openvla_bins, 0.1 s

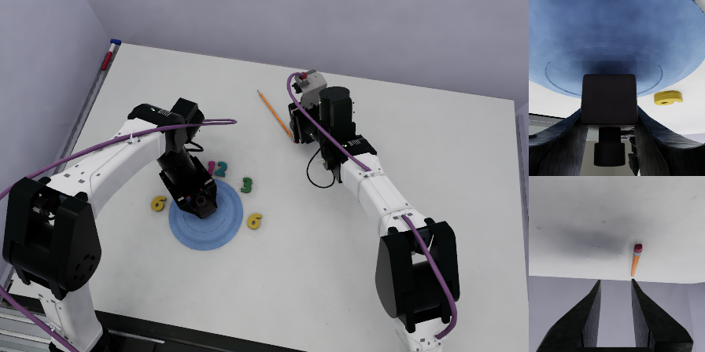R 82 -136 842, -41 -50 76, -89 42 -20, 31. L -134 69 760, 18 57 81, 82 -53 19, 38. Camera 779, 0 -36 -93

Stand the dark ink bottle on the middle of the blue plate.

127 126 129 130 128 126 84 128 128 129 128 128 128 0
